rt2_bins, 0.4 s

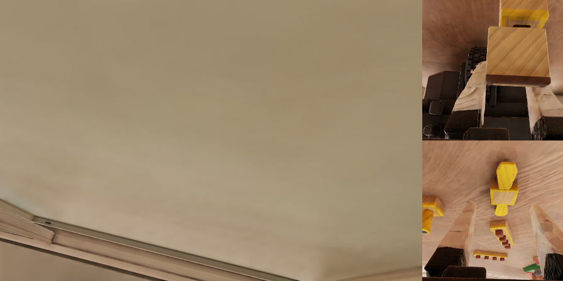R 9 -626 53, 22 26 -94, -77 63 0, 50. L 2 -46 141, -51 -2 -86, 2 -100 1, 31. Camera 521 97 952, -45 -9 -89, -19 98 0

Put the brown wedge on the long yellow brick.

0 128 128 128 128 128 128 130 128 127 126 128 128 128 255
